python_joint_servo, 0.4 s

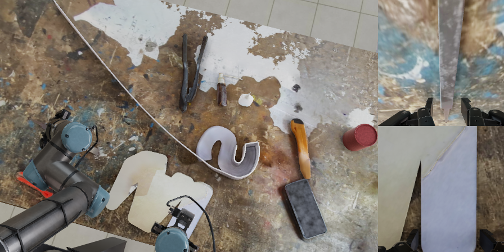R joints 119 -91 147 -147 -90 -137, 206 -31 4, 0 0 -100, -24 -97 0, 87. L joints 70 -78 140 -145 -52 259, 428 462 18, 11 61 -78, -98 19 1, 45. Camera 286 -52 1174, 23 6 -97, 26 -96 0
right.servo_j([2.084, -1.587, 2.571, -2.557, -1.568, -2.384])
right.gripper.move(0.087)
left.servo_j([1.228, -1.353, 2.435, -2.527, -0.906, 4.521])
left.gripper.move(0.045)

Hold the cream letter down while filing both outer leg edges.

right.servo_j([2.086, -1.744, 2.506, -2.337, -1.569, -2.380])
right.gripper.move(0.088)
left.servo_j([1.229, -1.502, 2.394, -2.343, -0.908, 4.524])
left.gripper.move(0.084)
